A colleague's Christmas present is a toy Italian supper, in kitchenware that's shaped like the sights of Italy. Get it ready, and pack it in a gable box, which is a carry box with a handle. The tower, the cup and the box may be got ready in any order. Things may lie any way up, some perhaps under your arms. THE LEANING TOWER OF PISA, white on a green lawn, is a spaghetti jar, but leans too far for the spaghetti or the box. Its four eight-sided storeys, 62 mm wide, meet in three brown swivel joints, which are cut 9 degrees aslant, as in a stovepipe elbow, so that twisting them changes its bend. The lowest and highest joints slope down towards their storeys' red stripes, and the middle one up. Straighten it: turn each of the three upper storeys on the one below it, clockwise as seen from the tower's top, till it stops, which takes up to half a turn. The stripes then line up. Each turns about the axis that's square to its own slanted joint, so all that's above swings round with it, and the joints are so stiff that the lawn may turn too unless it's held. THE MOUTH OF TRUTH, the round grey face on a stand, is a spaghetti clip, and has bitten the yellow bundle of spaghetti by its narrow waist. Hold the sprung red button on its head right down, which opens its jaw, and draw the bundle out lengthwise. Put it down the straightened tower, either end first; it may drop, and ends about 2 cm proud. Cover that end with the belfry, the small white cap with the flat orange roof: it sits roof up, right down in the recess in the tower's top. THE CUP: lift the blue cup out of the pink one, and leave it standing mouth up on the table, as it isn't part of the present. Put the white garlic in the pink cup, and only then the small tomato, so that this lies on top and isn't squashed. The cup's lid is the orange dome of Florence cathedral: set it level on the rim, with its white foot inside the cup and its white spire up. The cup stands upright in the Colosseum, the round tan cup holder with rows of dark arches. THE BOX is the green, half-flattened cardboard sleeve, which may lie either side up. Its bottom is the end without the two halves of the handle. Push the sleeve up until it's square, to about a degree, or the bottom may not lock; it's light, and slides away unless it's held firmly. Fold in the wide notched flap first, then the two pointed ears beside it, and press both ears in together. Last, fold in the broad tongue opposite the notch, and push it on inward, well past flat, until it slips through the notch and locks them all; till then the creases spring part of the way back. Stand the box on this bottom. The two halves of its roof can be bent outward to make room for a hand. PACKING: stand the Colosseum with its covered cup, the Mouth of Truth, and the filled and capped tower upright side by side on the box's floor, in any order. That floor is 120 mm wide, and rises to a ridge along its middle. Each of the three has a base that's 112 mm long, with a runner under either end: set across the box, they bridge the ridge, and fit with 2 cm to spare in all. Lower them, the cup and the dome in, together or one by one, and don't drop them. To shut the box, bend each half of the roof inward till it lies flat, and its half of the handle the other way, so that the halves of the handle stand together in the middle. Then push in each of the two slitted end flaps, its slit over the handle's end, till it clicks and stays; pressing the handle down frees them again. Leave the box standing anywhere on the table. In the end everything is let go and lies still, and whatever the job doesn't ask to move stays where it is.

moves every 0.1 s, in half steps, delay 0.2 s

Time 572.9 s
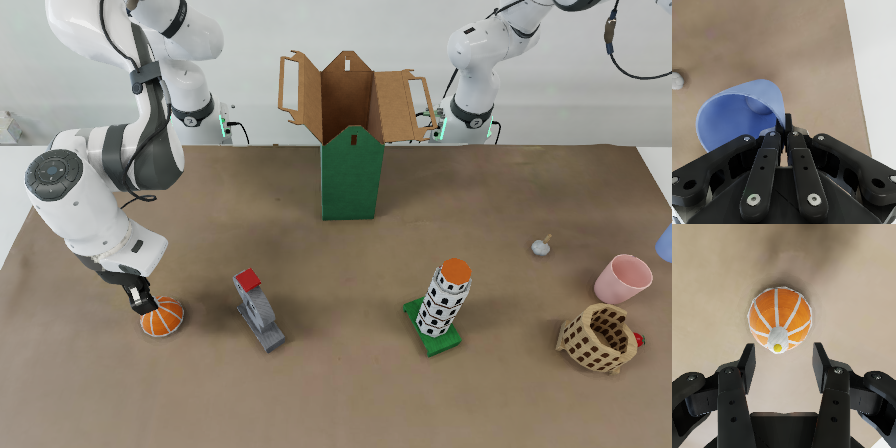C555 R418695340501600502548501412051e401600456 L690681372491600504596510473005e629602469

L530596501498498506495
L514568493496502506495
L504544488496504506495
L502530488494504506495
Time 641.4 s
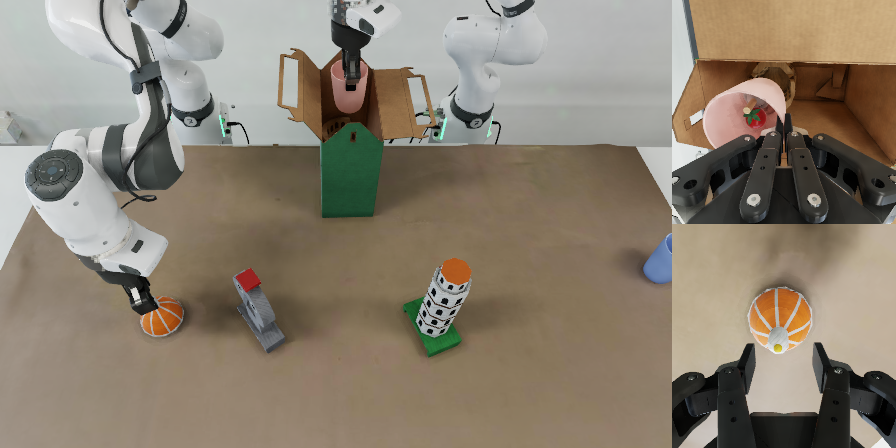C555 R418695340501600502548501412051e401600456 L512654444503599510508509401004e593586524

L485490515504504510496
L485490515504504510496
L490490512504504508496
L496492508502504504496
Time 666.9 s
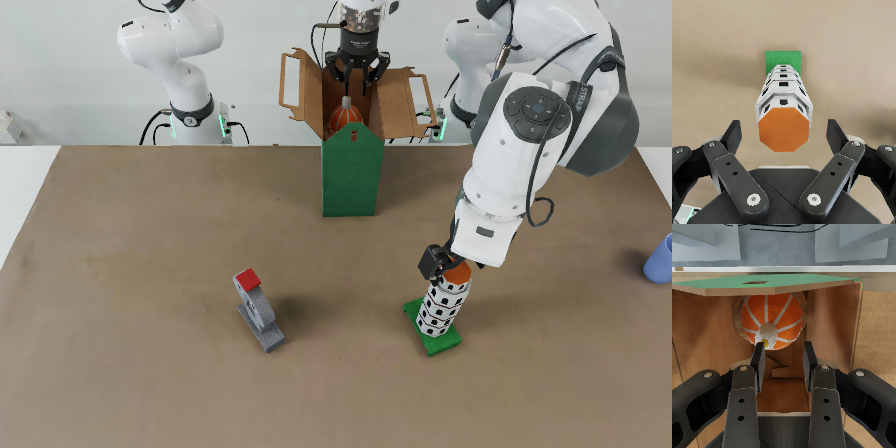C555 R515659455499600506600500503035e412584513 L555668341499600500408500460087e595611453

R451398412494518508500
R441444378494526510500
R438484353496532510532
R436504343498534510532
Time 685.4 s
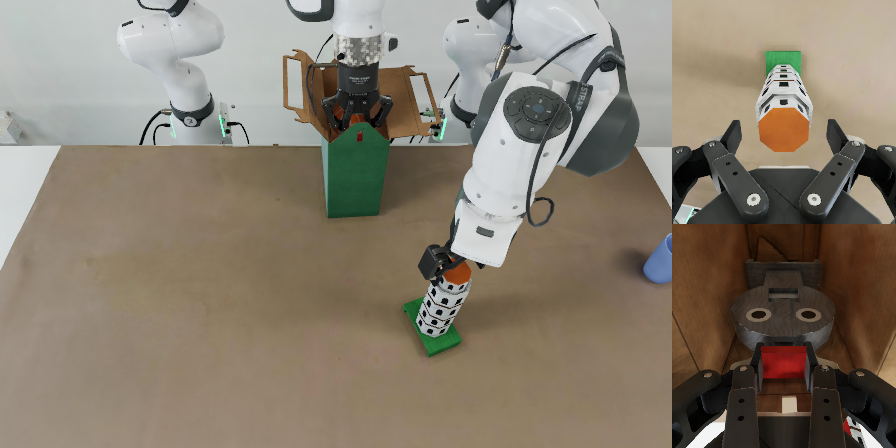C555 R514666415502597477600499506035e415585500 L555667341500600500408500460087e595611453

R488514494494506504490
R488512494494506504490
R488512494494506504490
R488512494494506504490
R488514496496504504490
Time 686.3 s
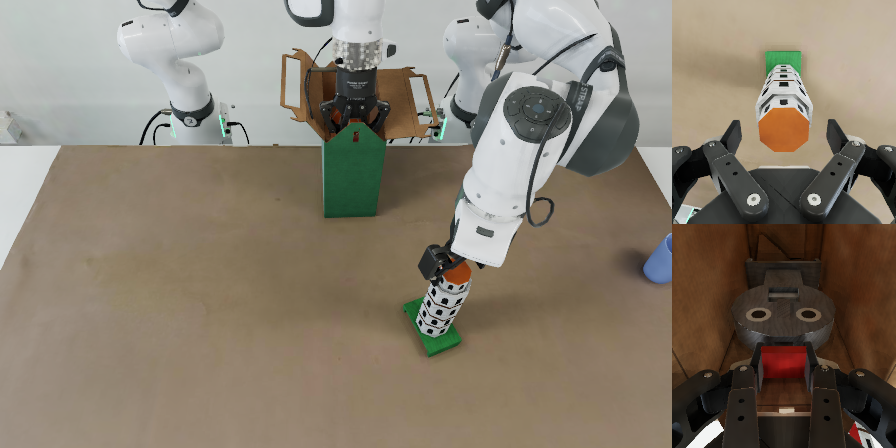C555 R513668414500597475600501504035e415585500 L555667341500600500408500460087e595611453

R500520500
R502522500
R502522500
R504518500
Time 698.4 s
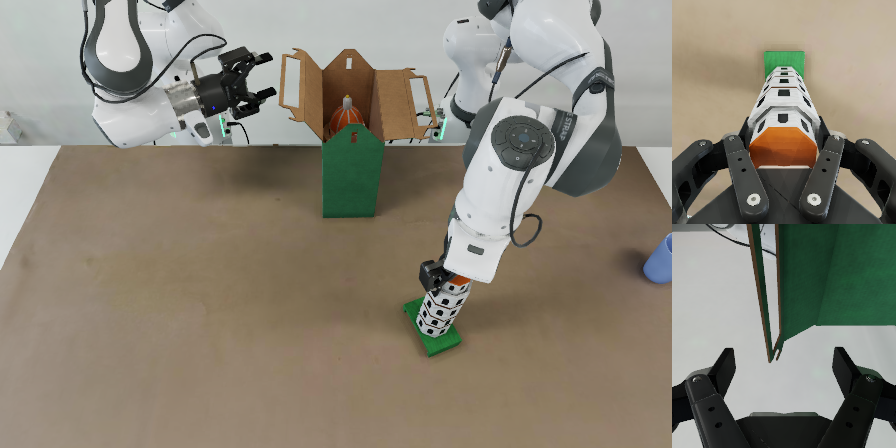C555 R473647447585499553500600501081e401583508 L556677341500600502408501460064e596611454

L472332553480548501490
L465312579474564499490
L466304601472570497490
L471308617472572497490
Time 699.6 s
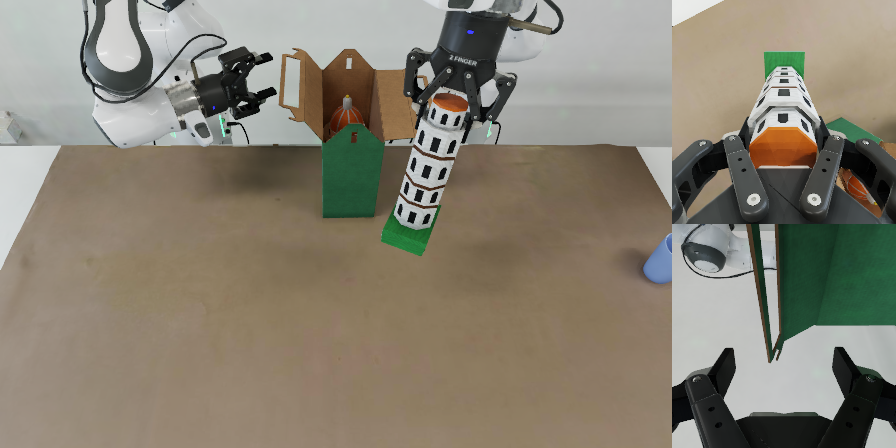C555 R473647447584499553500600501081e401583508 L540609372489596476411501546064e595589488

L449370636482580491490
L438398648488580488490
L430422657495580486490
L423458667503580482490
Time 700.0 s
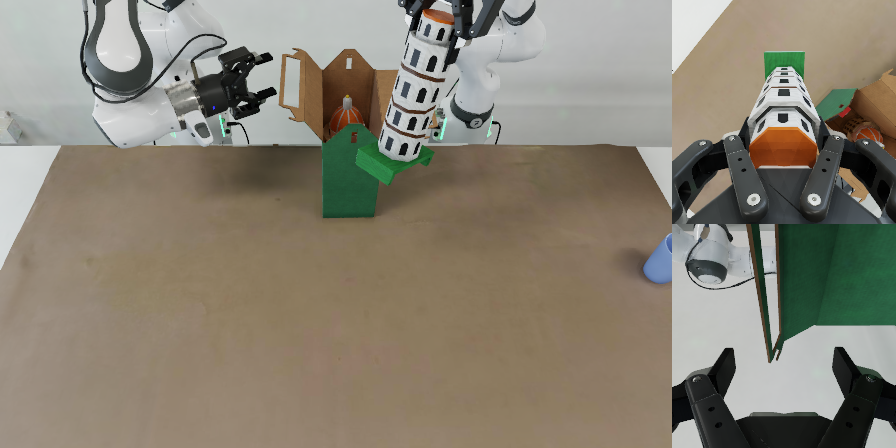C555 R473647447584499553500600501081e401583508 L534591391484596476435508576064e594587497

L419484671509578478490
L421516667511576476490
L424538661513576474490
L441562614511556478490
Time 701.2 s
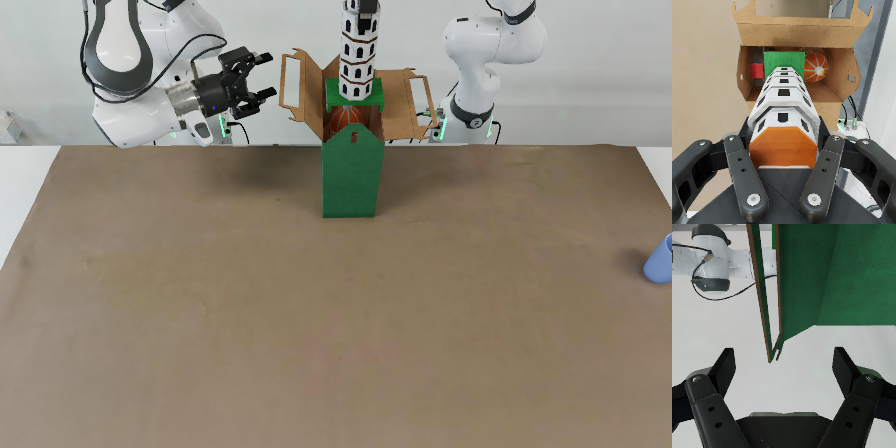C555 R473647447584499553500600501081e401583508 L514609430500600504493496600064e590586502

L498496512490504502490
L498498512490504502490
L501498514492504500490
L504498512494502500490
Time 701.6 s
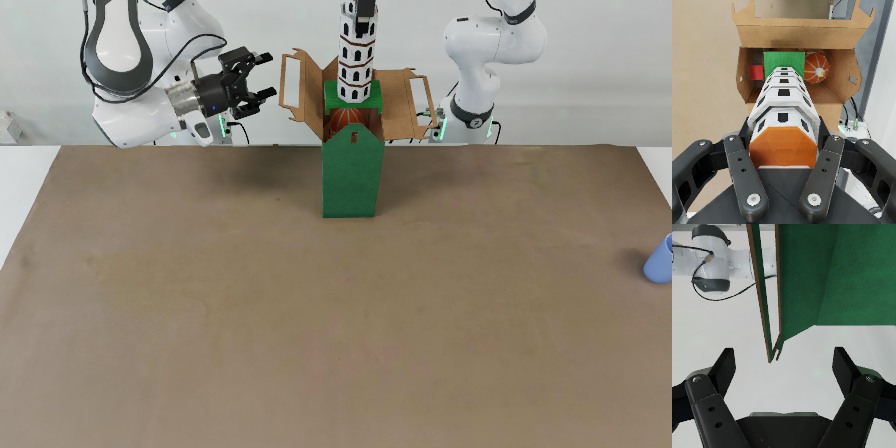C555 R473647447584499553500600501081e401583508 L513609430500600503495497600064e590586504

L504498508
L504500502
L502500496
L500500494
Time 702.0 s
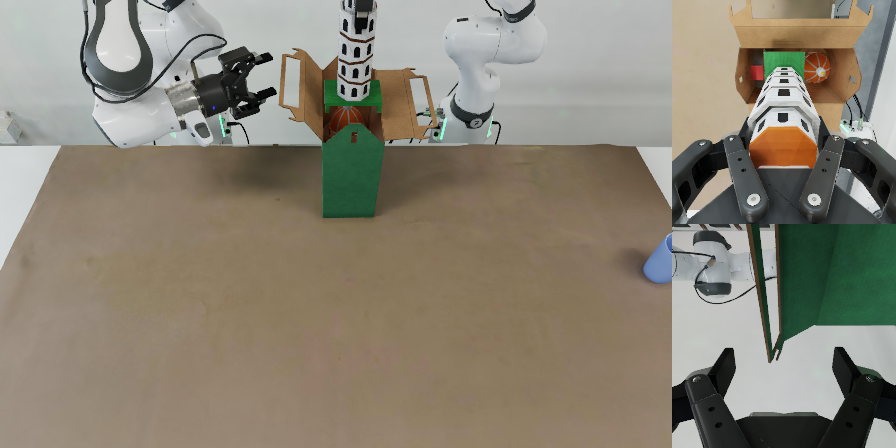C555 R473647447584499553500600501081e401583508 L514609432501600499496501600064e591586508

L496500496
L494500498
L494500500
L494500500
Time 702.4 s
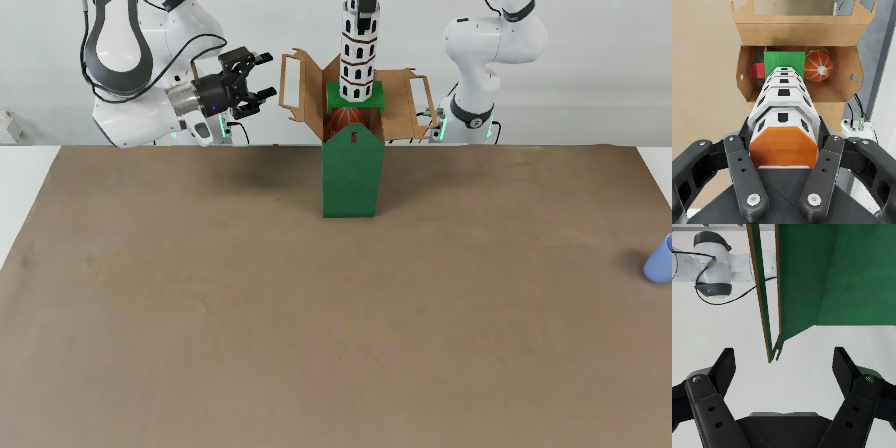C555 R473647447584499553500600501081e401583508 L515609432501600499495501600064e591586508

L494498498
L496498498
L496498498
L496502496
L494504494
L494506494
L494506494500502500490
L496504496
L498504498
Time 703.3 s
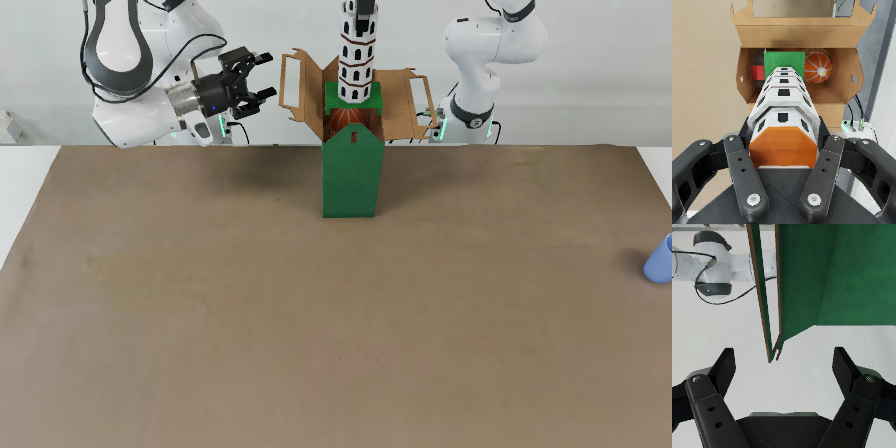C555 R473647447584499553500600501081e401583508 L514610431500600500496500600064e591586508

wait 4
L500504498
L500508498
L500514498
L500518500
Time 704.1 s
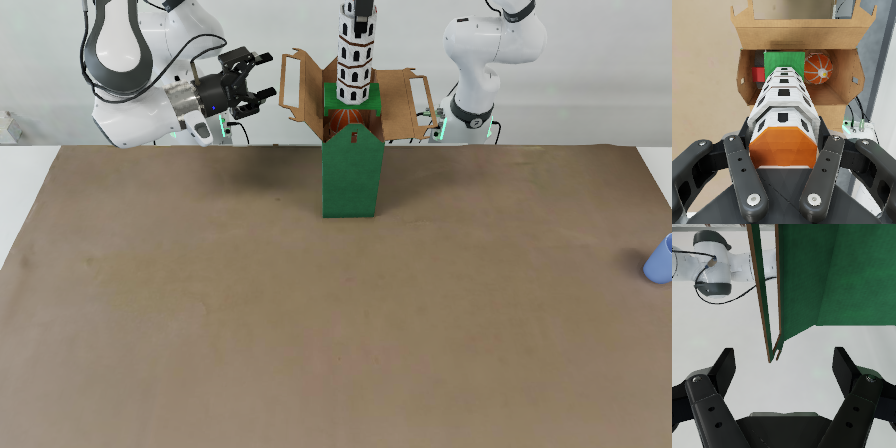C555 R473647447585499553500600501081e401583508 L513610431500600500496500600064e590586507

L502520502
L504520504
L504520506
L506518508
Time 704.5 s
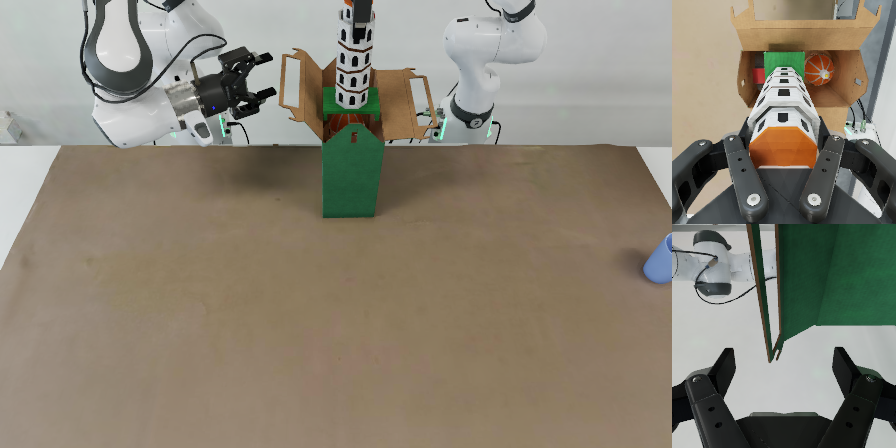C555 R473647447585499553500600501081e401583508 L513613430500600500497500600064e590586507

L506514510
L508512510
L508514512
L510516512
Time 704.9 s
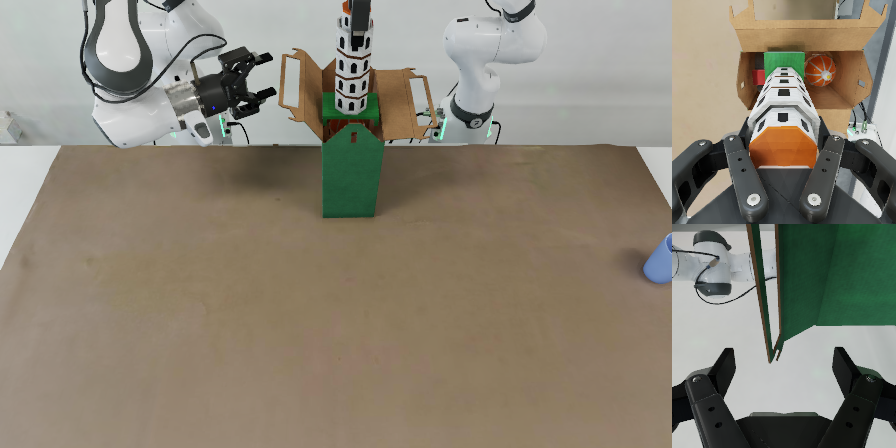C555 R473647447585499553500600501081e401583508 L512616430500600501497499600064e590586508

L510514512
L510510512
L512504512
L512500512
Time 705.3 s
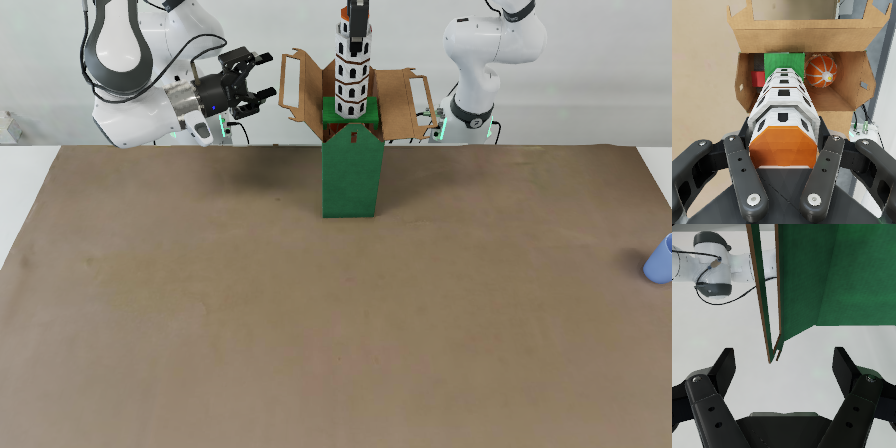C555 R473647447585499553500600501081e401583508 L512618430501600501497499600064e591586508

L512498510
L512496510
L512496510
L512496510
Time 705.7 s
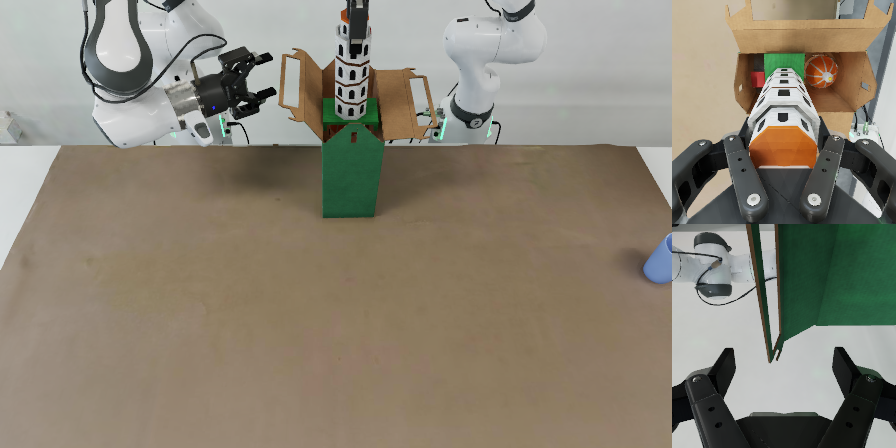C555 R473647447585499553500600501081e401583508 L512619430501600501497499600064e591586510

L510498508
L506500506
hold
L498502498
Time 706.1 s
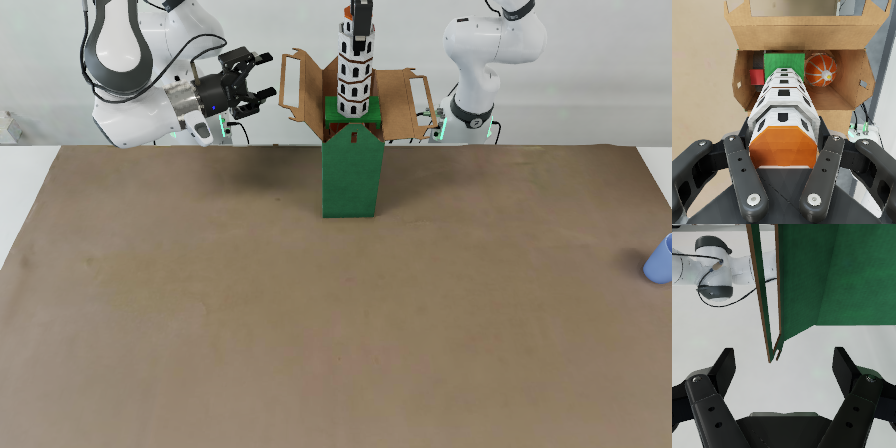C555 R473647447585499553500600501081e401583508 L514618431500600499496501600064e591585512

L496502496
L496502496
L496500496
L496500496
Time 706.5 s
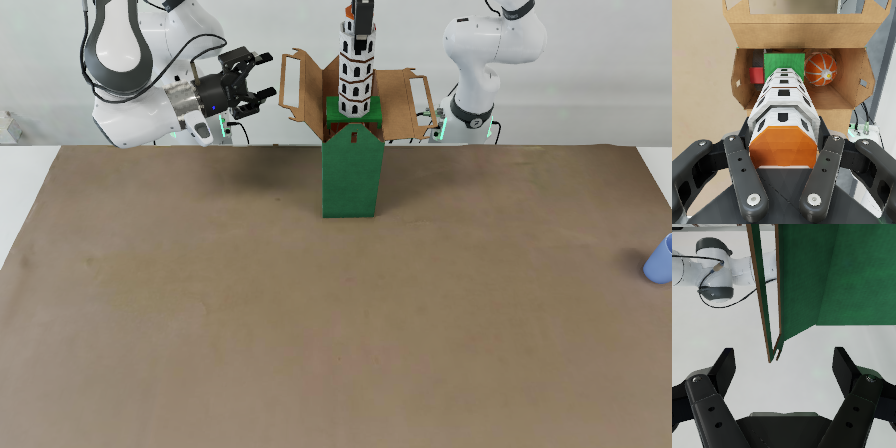C555 R473647447584499553500600501081e401583508 L514619431501600499496501600064e591585513

L496510496
L496520496
L498546498
L498570498
L502588502
L508598506
L512596510
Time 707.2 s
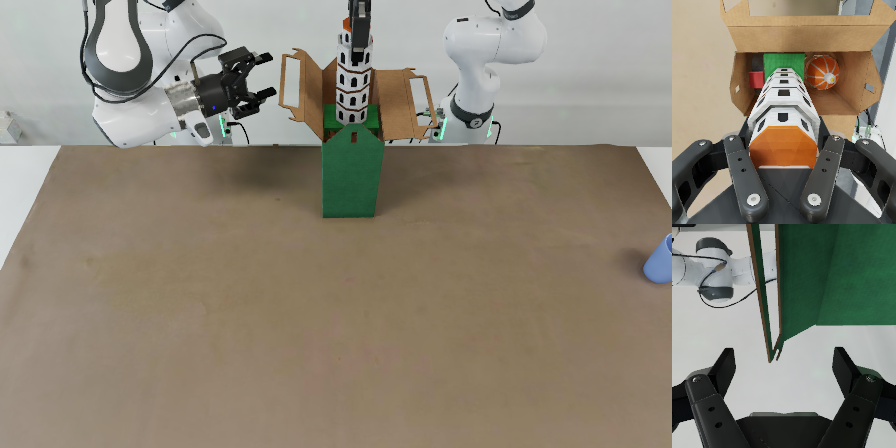C555 R473647447584499553500600501081e401583508 L512627430500600501497499600064e592585514

L514592513
L514570513
L514550513
L514524513
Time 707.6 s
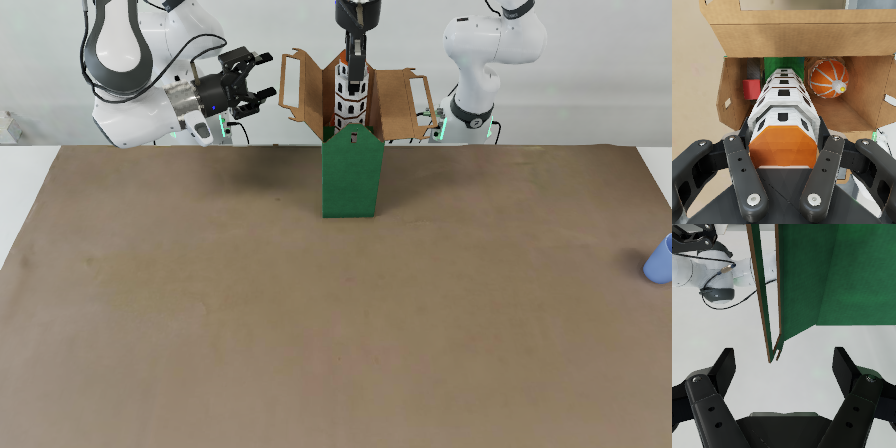C555 R473647447584499553500600501081e401583508 L512642429500600501497499600064e592585516

L512506510
L508496510
L506492510
L506494510
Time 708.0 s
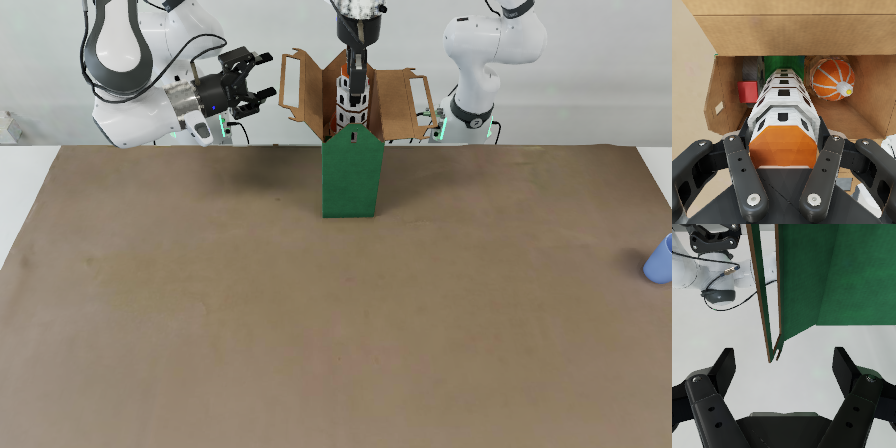C555 R473647447584499553500600501081e401583508 L513646430500600501496499600064e592585518

L506494510
L506502508
L504508506
L502526504
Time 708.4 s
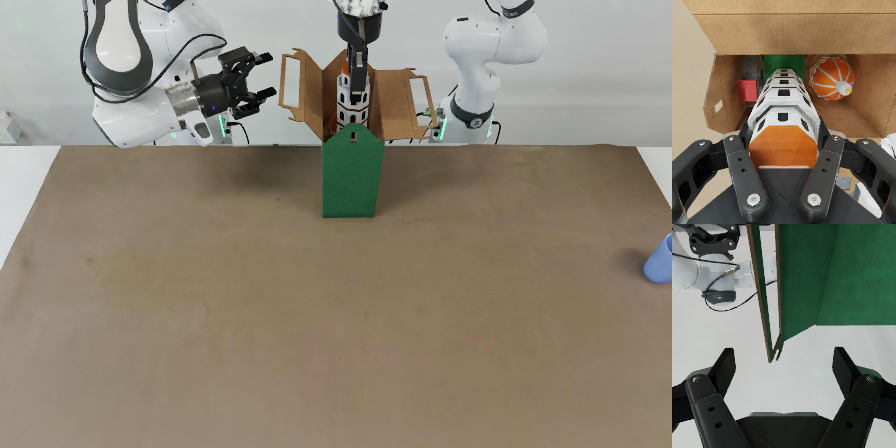C555 R473647447584499553500600501081e401583508 L514645431500600500496500600064e592586520

L502540504
L502554502
L502560504
L502562504
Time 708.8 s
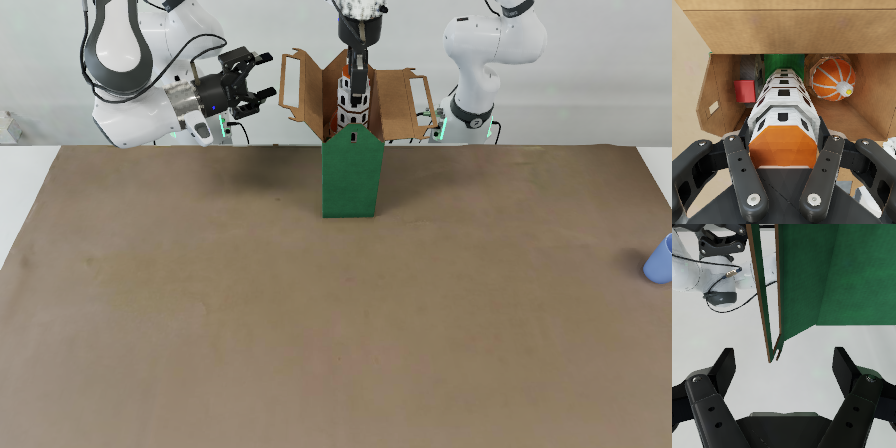C555 R473647447584499553500600501081e401583508 L514649431500600500496500600064e593586521

L502562504
L500558506
L500554506
L500542506
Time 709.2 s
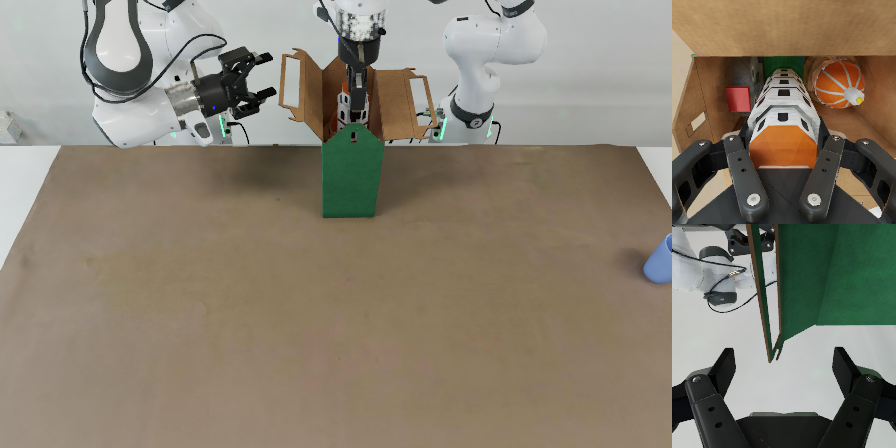C555 R473647447584499554500600501081e401583508 L514659431500600500496500600064e593586521

L498530506
L498516506
L498506506
L496502506
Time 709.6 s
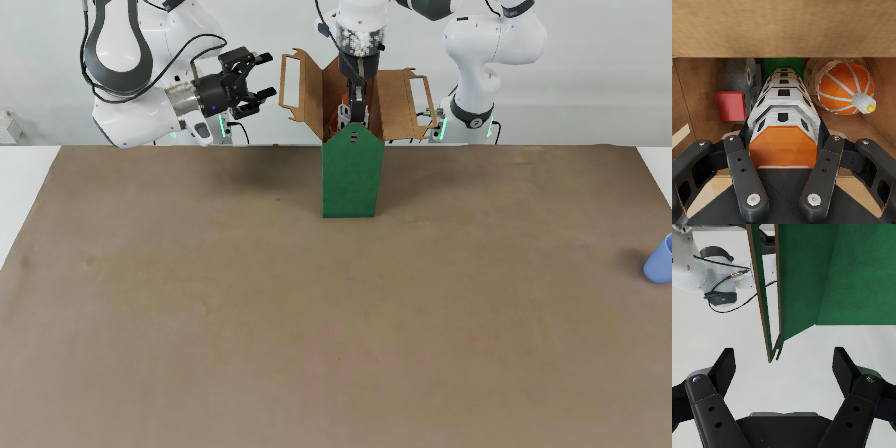C555 R473647447584499554500600501081e401583508 L514665431500600500496500600064e593586522

L496500506
L496500506
L496500504
L496502504
L498504504
L500512502
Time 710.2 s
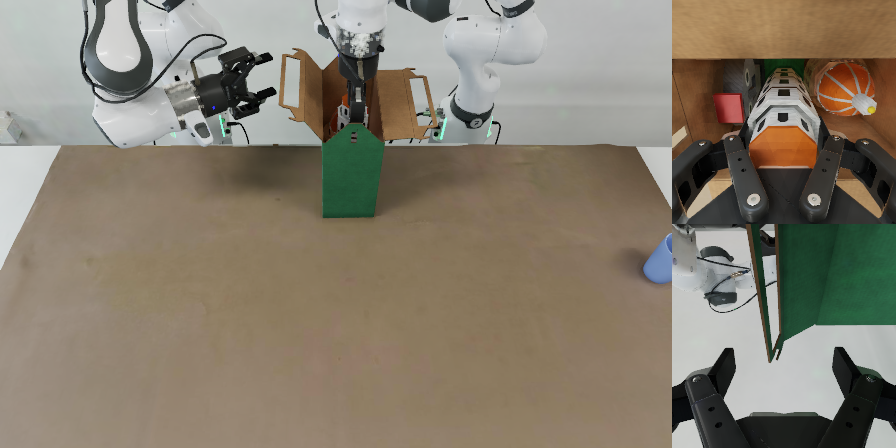C555 R473647447584499554500600501081e401583508 L514665432500600500496500600064e593586522

L502518500
L502524498
L502526498
L500528498
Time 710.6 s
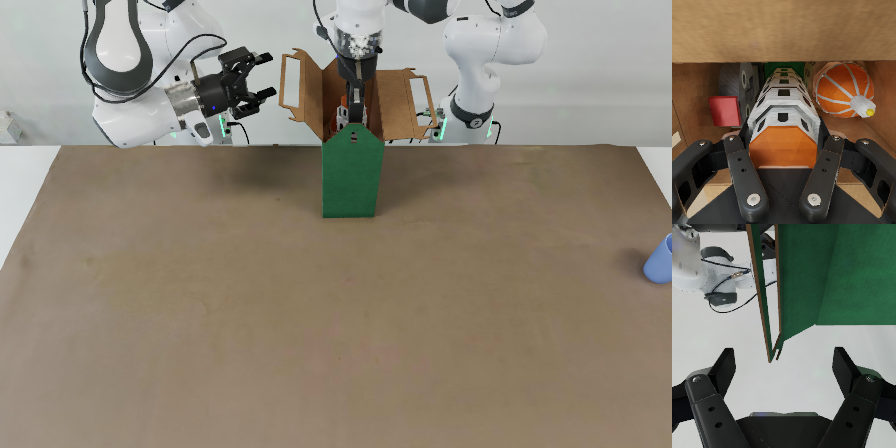C555 R473647447584499554500600501081e401583508 L514667432500600500497500600064e593586522

L498528498
L498528498
L498528498
L498530498
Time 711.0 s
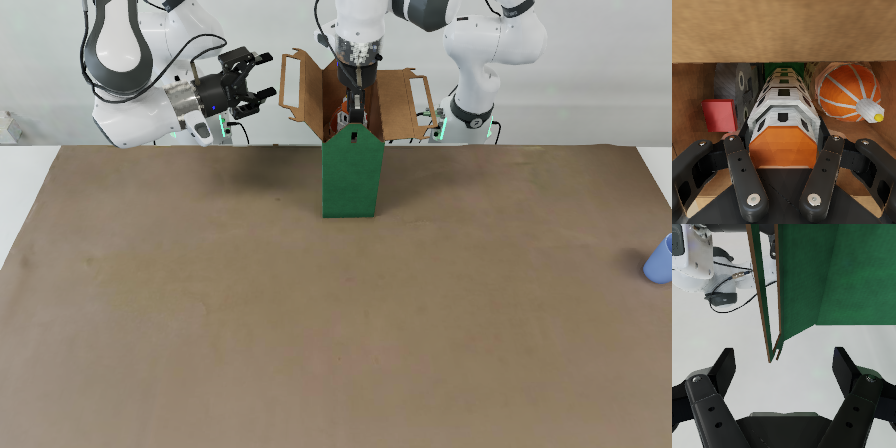C555 R473647447584499554500600501081e401583508 L514671432500600499497501600064e592586522

L496530498
L496530498
L496530498
L494526498
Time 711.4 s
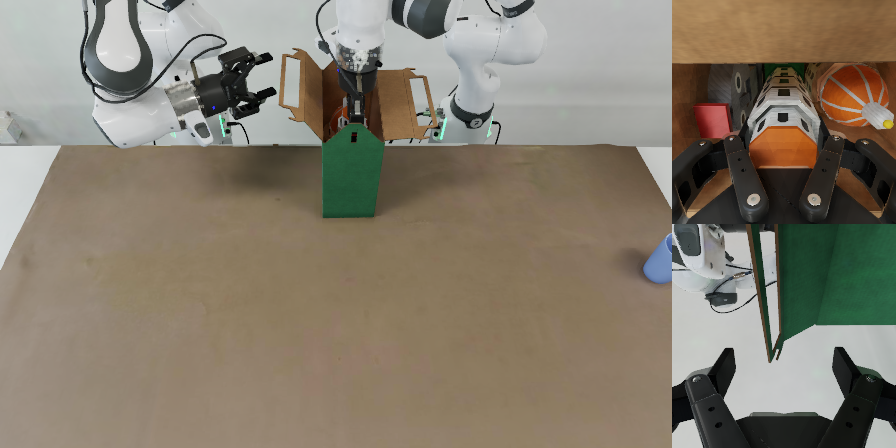C555 R473647447584499554500600501081e401583508 L515674432500600499497501600064e592586522

L494522498
L492516498
L492516498
L492516498502504500490
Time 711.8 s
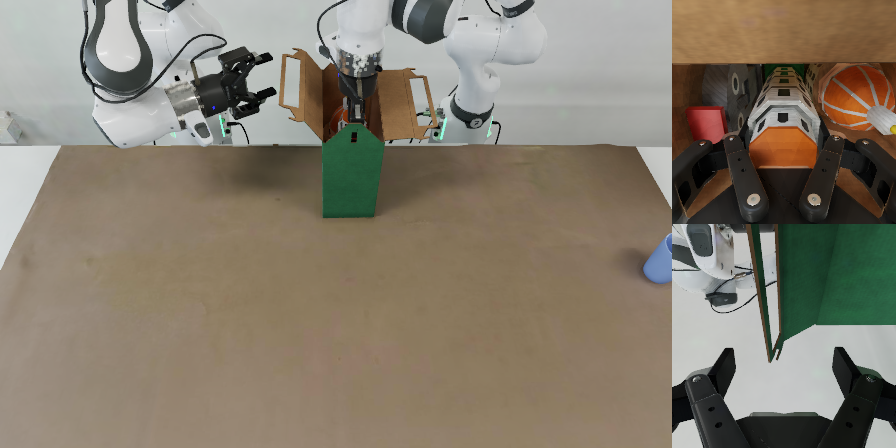C555 R473647447584499554500600501081e401583508 L515676432500600498497502600064e592586522

L494516498502506500490
L494516498502508500490
L494516498502510500490
L494516496502508500490
L496516496502508500490
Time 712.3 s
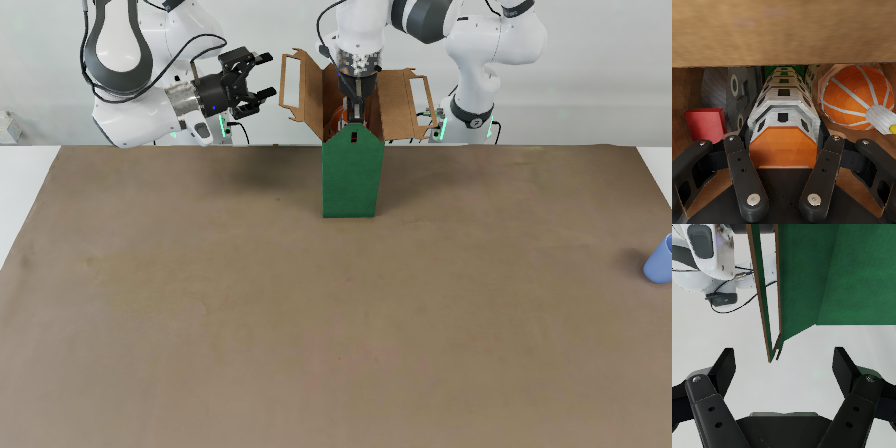C555 R473647447584499554500600501080e401583508 L514676433500600498499502600064e592586522

L496516494502506500490
L496516494502506500490
L498516494
L498516494
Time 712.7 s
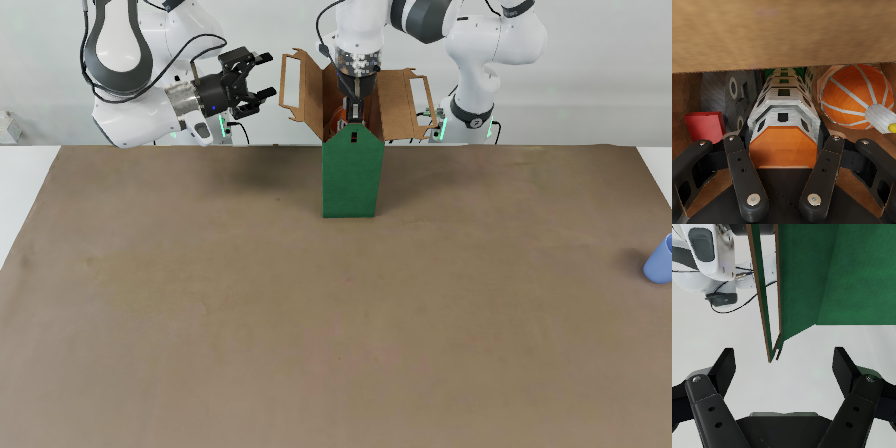C555 R473647447584499554500600501080e401583508 L514676433500600498501502600064e592586522

L498516496
L498516496
L498516496
L498516496
L498506500
L500496504500500500490
L500496504500500500514
L500496504500500500509
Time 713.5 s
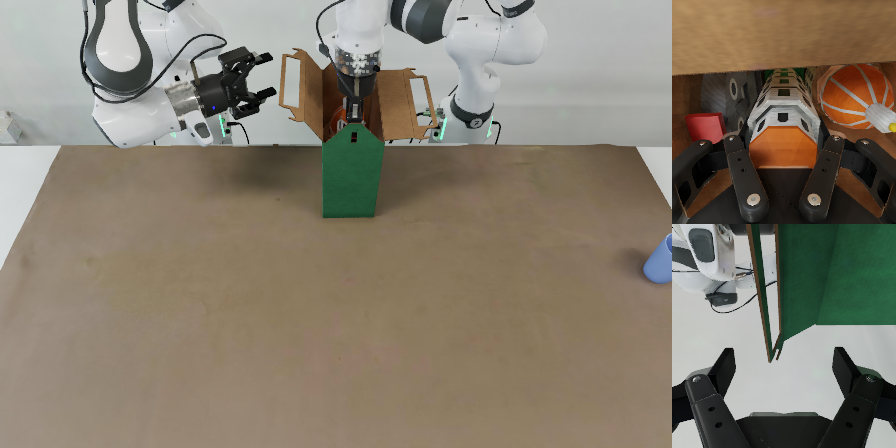C555 R473647447584499554500600501080e401583508 L514676433500600498502502600064e592586522

L500496504500500500509
L500496504500500500507
L502496504
L502498504
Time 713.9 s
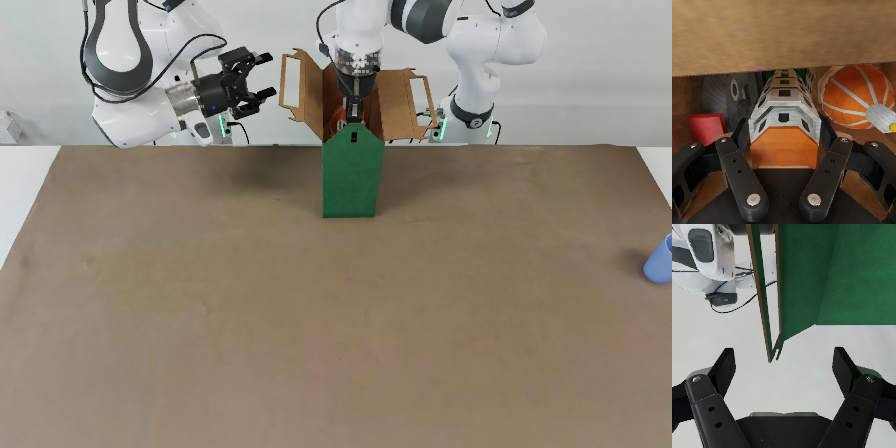C555 R473647447584499554500600501080e401583508 L514676432499600498503502600072e593586522

L502498504
L502498504
L502498504
L504498504
L504498502
L504488502
L502478502
L502446502
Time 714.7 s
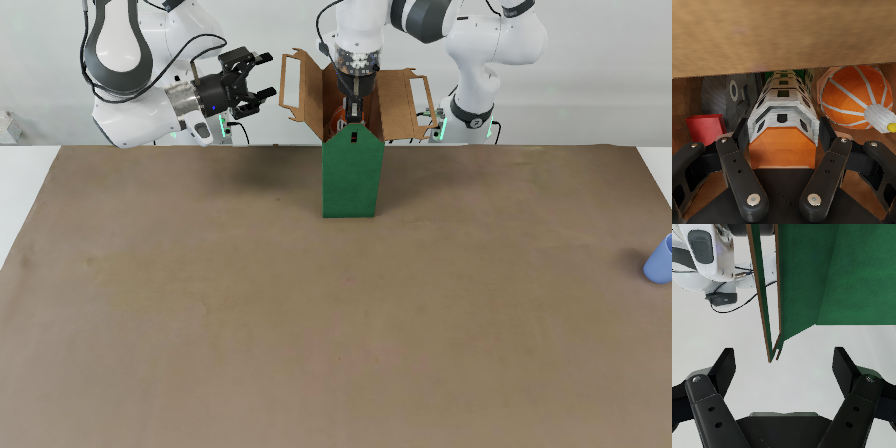C555 R473647447584499554500600501080e401583508 L514676433499600498503502600073e593586522

L500418502
L498376500
L498346500
L506336492504494506500
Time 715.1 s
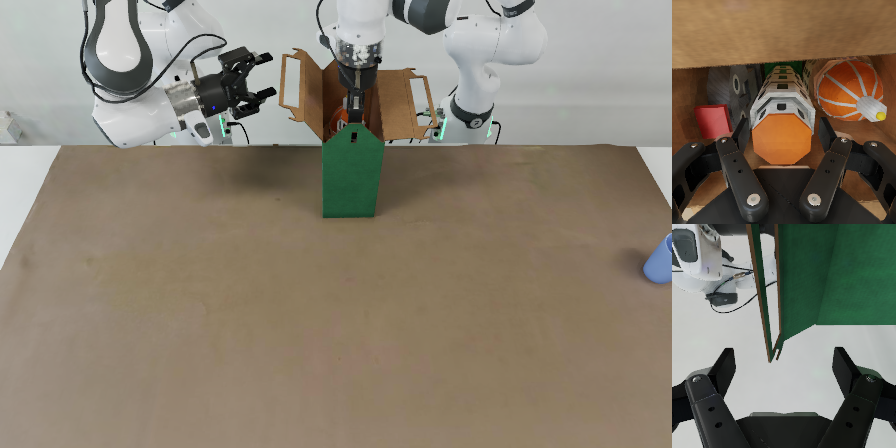C555 R473647447584499554500600501080e401583508 L514668433500600498502502600073e593586523

L515340483510490512500
L538388459525474531500
L557434438540462546500
L575474421550454556507
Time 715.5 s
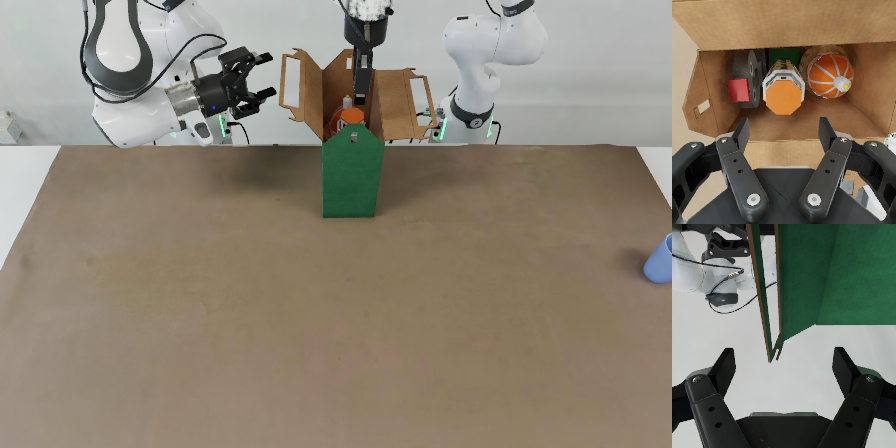C555 R473647447584499554500600501080e401583508 L517644432494600501497498600073e595586524

L586496411554452558507
L585506417558452558507
L583512425560452558500
L584512443564456557500
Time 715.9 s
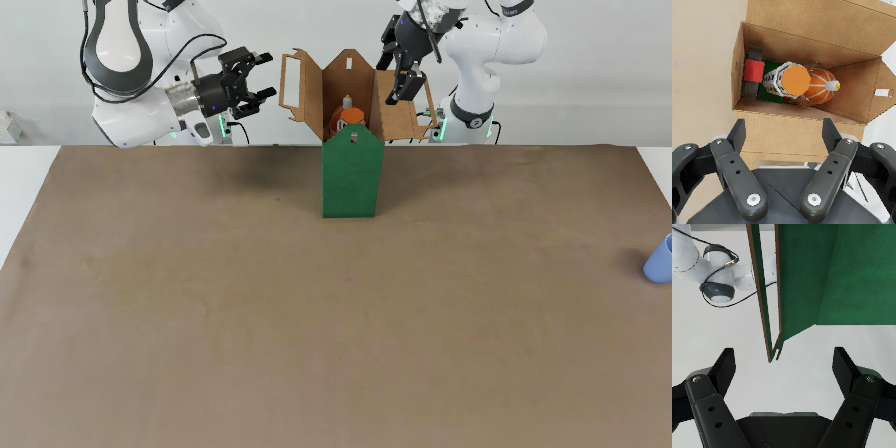C555 R473647447584499554500600501080e401583508 L530639422463590521476469592080e599585519

L590512460568460555500
L585524487572466551500
L576536507576470549500
L557554530582476547500
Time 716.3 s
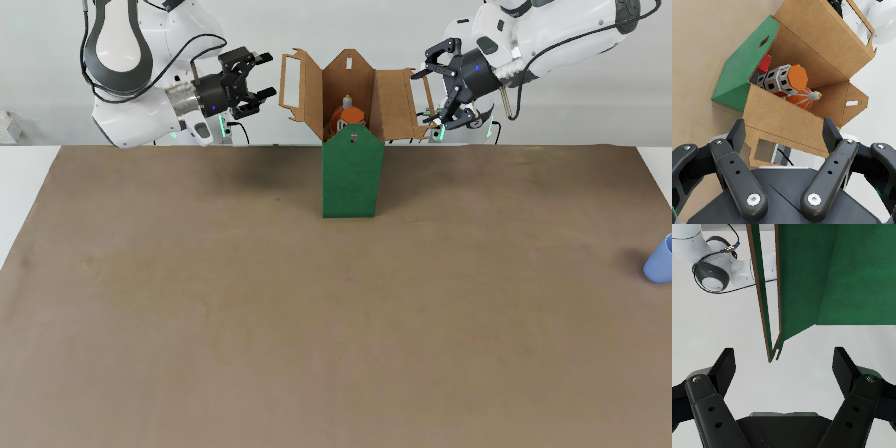C555 R473647447584499554500600501080e401583508 L545639417433565536472433569080e602585510

L544568544586478545500
L532576553586480541500
L528578555586482541500
L520562543571486533500
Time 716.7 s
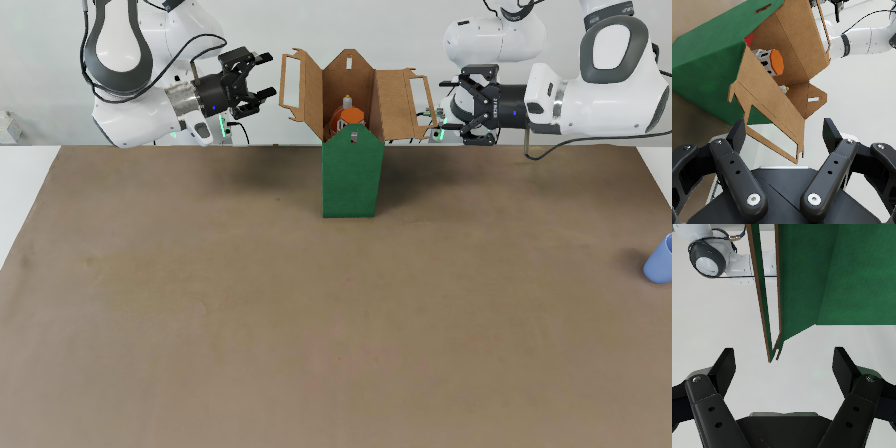C555 R473647447584499554500600501080e401583508 L554648425417530548486407534080e606585501

L517544529555488524500
L510522508535492513500
L504506496520494507500
L500498490512496502500
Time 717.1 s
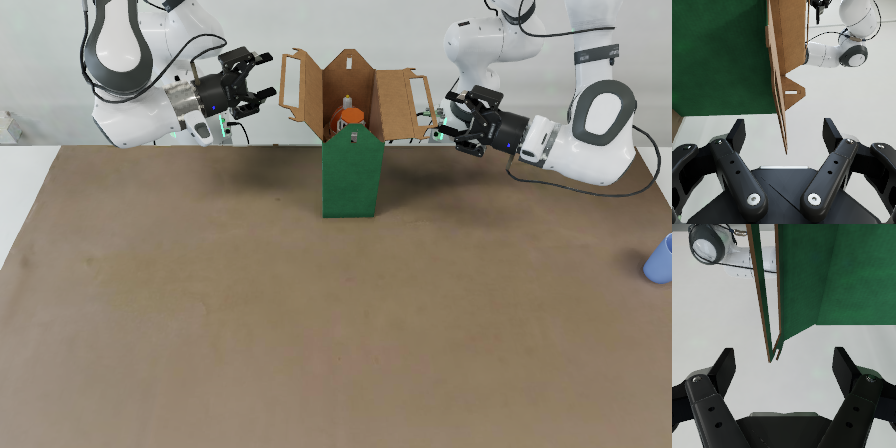C555 R473647447584499554500600501080e401583508 L557656433412503548499400505080e608587494

L500496488508496500500
L500498488508496500500
L502498488508496500500
L502500490506498500500
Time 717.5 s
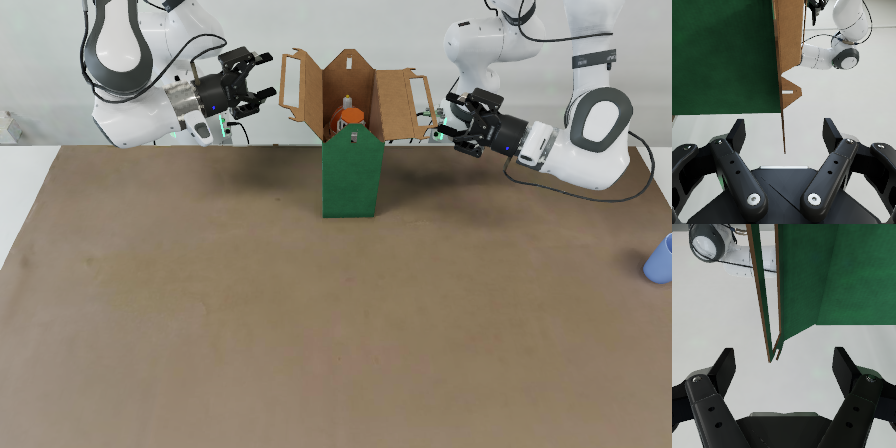C555 R473647447584499554500600501080e401583508 L557656433412501547500400502080e608587493

L502502494
L500504496
L498504496
L498504498
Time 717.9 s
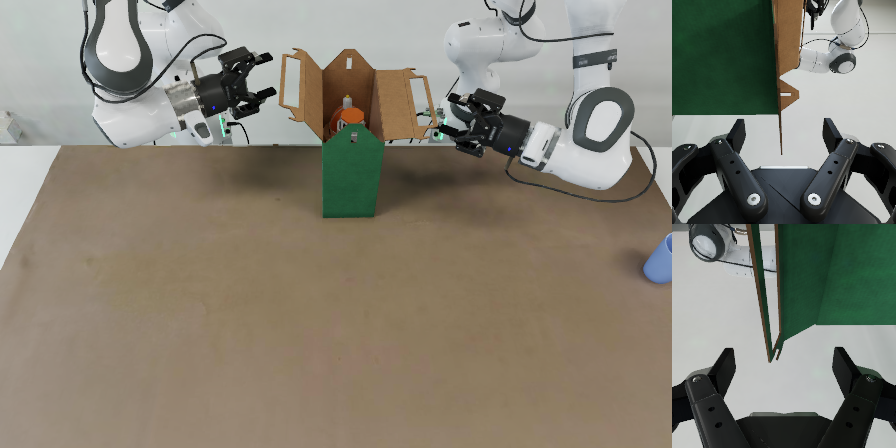C555 R473647447584499554500600501080e401583508 L558656432411500546500400500080e608587493

hold
hold
hold
hold
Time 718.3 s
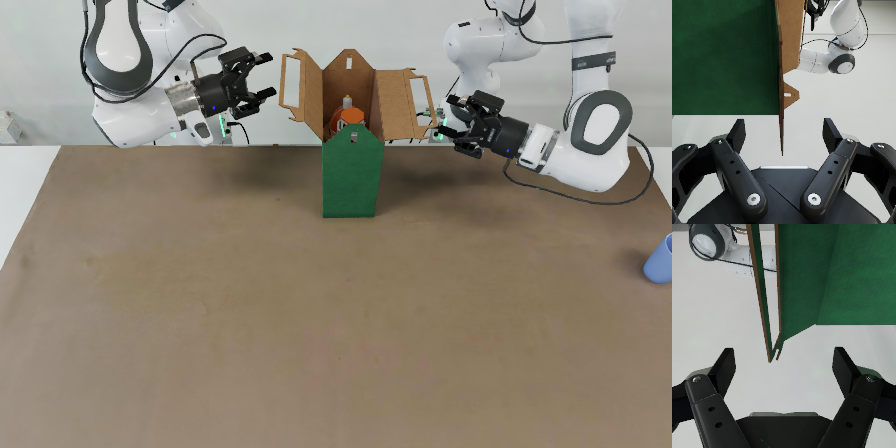C555 R473647447584499554500600501080e401583508 L557656432411499546500400499080e608587492

hold
hold
hold
hold
hold
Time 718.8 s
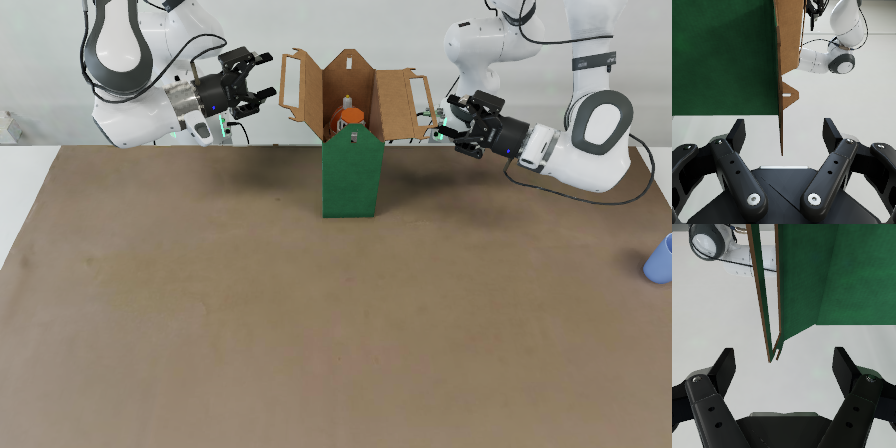C555 R473647447584499554500600501080e401583508 L557656431411500547500400500080e608587492

R506500500 L492500500
R514500499 L486502499
R532500499 L468502499
R550500496 L454502498
R564500493 L442504496
R572500491 L436508497
R564500491500506500500 L444510498
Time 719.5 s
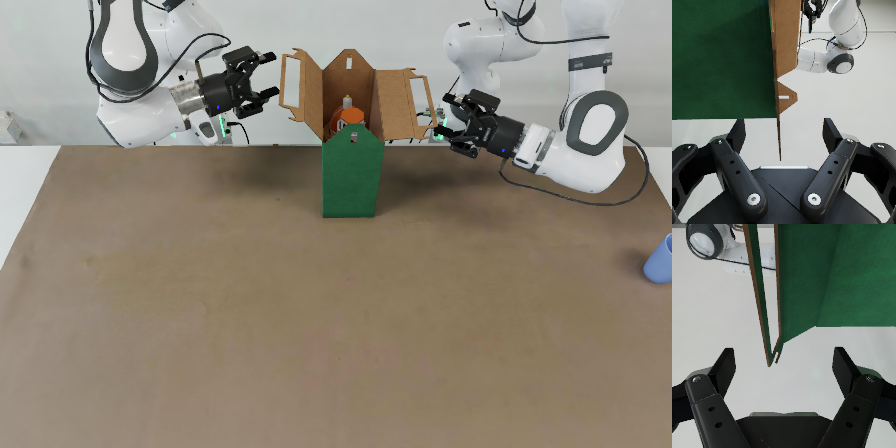C555 R476647448584500555500600500080e402583508 L553655431412499547502400500080e608587492

R554500490502506500500 L454510500
R536498491502506500500 L472510501
R524496491504506500500 L484510501502496496500
R518496489504506500500 L490510502502496496500
